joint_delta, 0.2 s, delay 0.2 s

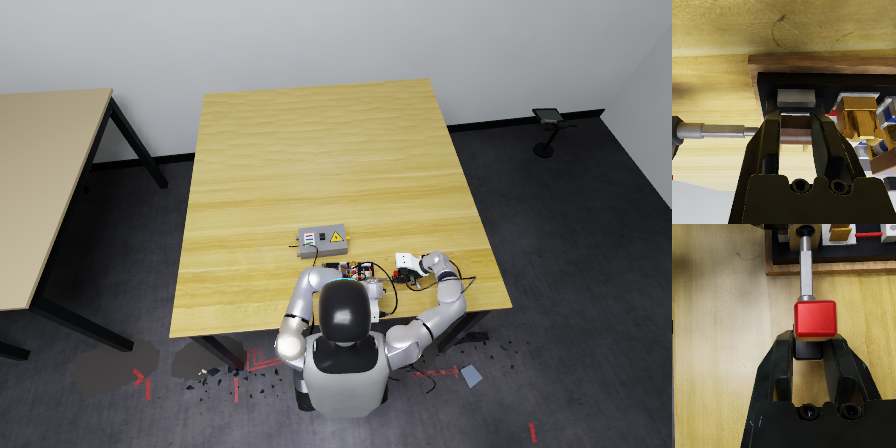R joints -79 -71 99 35 59 -25 68, 283 -187 48, 1 65 -76, 100 -1 0, 18. L joints -114 4 -105 6 13 20 -66, 267 -89 46, 49 -1 -87, 4 100 1, 20. Camera -199 20 1181, 53 -1 -85, -3 -100 -1

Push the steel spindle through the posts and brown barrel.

R494500502483495512486485 L500500500500500500500488
